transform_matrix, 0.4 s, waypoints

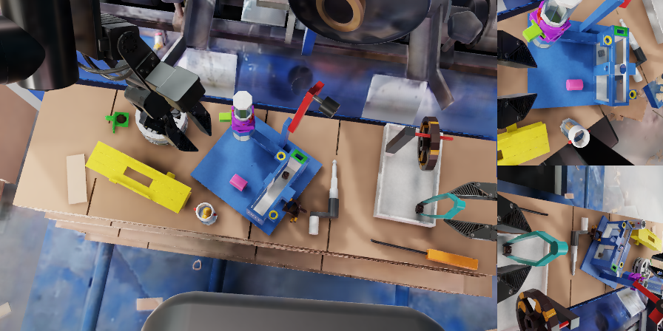R 310 -302 54, 9 73 -67, 99 -3 10, 40. L 372 153 37, -22 -41 -88, -88 48 0, 32. Camera 148 24 773, 25 4 -97, 16 -99 0
right matrix: -0.056 0.994 0.091 0.310 0.679 -0.029 0.734 -0.302 0.732 0.103 -0.673 0.054; gripper: 0.040
left matrix: -0.423 -0.878 -0.224 0.372 -0.775 0.478 -0.413 0.153 0.470 -0.002 -0.883 0.037; gripper: 0.032

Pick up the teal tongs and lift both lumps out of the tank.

right matrix: -0.055 0.994 0.092 0.311 0.680 -0.031 0.733 -0.303 0.732 0.103 -0.674 0.054; gripper: 0.038
left matrix: -0.423 -0.878 -0.224 0.372 -0.775 0.478 -0.413 0.153 0.470 -0.001 -0.883 0.037; gripper: 0.033
